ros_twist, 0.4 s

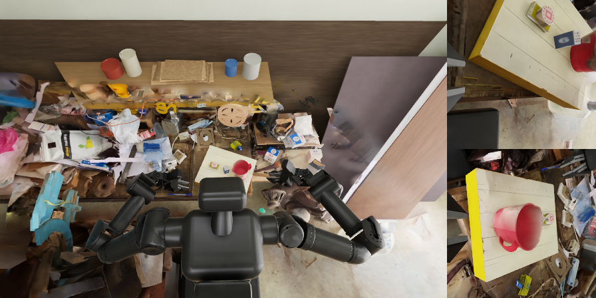R 324 -269 163, 31 70 -64, 91 -41 -1, 20. L 312 188 86, 8 -68 -73, -100 -7 -5, 24. Camera -149 12 1321, 49 -3 -87, -2 -100 2

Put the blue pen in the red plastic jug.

right_twist: {linear: {x: 0.000, y: 0.000, z: 0.000}, angular: {x: 0.00, y: 0.00, z: 0.00}}
right_gripper: {position: 0.020}
left_twist: {linear: {x: -0.072, y: 0.106, z: -0.035}, angular: {x: 0.35, y: 0.09, z: -0.18}}
left_gripper: {position: 0.024}
